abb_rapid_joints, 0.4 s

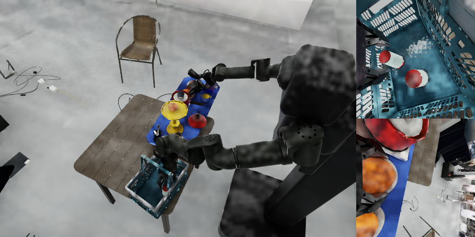R joints -40 -40 46 -61 -54 29 4, 637 -338 146, 72 18 -67, 24 -97 0, 81. L joints -71 21 -107 -48 77 73 2, 485 329 81, -3 35 -94, -57 -77 -27, 57. Camera 228 750 1192, 26 -60 -75, -92 -39 0
T_ROB_R: MoveAbsJ [-39.9,-39.9,46.2,-60.5,-54.0,29.2,4.0], vmax, fine, tool0;
T_ROB_R: g_MoveTo 80.8;
T_ROB_L: MoveAbsJ [-71.4,21.3,-107.2,-48.2,76.6,73.4,2.3], vmax, fine, tool0;
T_ROB_L: g_MoveTo 56.9;

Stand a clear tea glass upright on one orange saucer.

T_ROB_R: g_MoveTo 39.5;
T_ROB_L: MoveAbsJ [-70.0,20.2,-107.6,-45.2,75.8,71.6,0.8], vmax, fine, tool0;
T_ROB_L: g_MoveTo 55.5;
